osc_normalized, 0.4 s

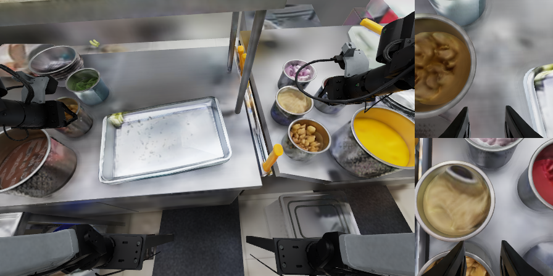R 401 -333 165, 50 5 -87, 9 -100 -1, 33. L 341 426 135, 53 1 -85, 8 -100 4, 33. Camera 56 0 551, 47 2 -88, 2 -100 -1

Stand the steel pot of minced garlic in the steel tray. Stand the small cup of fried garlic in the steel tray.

[0.117, -0.001, -0.114, 0.008, -0.026, 0.025, 0.35, 0.130, 0.097, -0.082, -0.002, 0.051, 0.015, 0.35]
